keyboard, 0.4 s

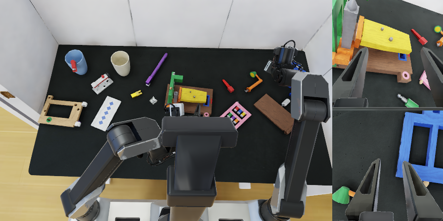R 475 905 581, 33 72 61, 87 1 -49, 31. L 80 842 372, 27 30 92, 91 -39 -14, 69. Camera 968, -1 92 39, 100 1 0

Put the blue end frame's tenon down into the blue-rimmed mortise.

R> d24 f12 w7 i1 e5 l1 x1
